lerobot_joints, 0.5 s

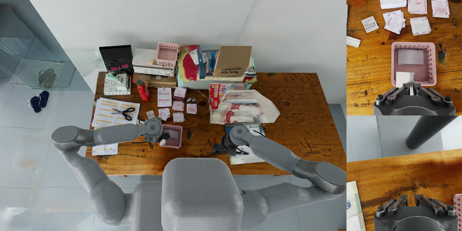R joints 53 13 -109 123 -19 35 -55, 285 -236 140, -7 21 -97, 12 97 20, 18. L joints -21 -46 67 -120 -154 18 -72, 367 56 185, 18 -16 -97, -12 -98 14, 9. Camera 35 24 1322, 38 -2 -92, 0 -100 2
{"right_j1.pos": 52.9, "right_j2.pos": 13.0, "right_j3.pos": -108.6, "right_j4.pos": 122.9, "right_j5.pos": -18.7, "right_j6.pos": 35.2, "right_j7.pos": -55.1, "right_grip.pos": 20, "left_j1.pos": -21.0, "left_j2.pos": -46.2, "left_j3.pos": 67.0, "left_j4.pos": -120.2, "left_j5.pos": -153.8, "left_j6.pos": 17.8, "left_j7.pos": -72.4, "left_grip.pos": 10}

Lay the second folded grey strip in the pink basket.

{"right_j1.pos": 52.9, "right_j2.pos": 13.0, "right_j3.pos": -108.6, "right_j4.pos": 122.9, "right_j5.pos": -18.7, "right_j6.pos": 35.2, "right_j7.pos": -55.1, "right_grip.pos": 20, "left_j1.pos": -20.1, "left_j2.pos": -49.0, "left_j3.pos": 67.2, "left_j4.pos": -115.3, "left_j5.pos": -152.9, "left_j6.pos": 18.1, "left_j7.pos": -70.7, "left_grip.pos": 0}
